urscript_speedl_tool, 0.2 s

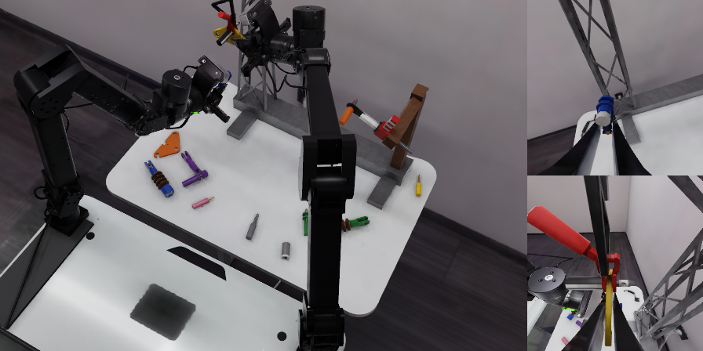R -50 879 959, -81 28 51, 53 0 85, 6. L -96 1042 990, 57 31 76, 72 26 -65, 15. Camera 1233, 0 82 57, 100 0 0

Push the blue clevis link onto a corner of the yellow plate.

speedl(in_tool([0.000, 0.000, 0.000, 0.00, 0.00, 0.00]), a=5) # right
rq_move(255) # right
speedl(in_tool([0.139, -0.020, -0.046, 0.18, 0.47, -0.48]), a=5) # left
rq_move(255) # left
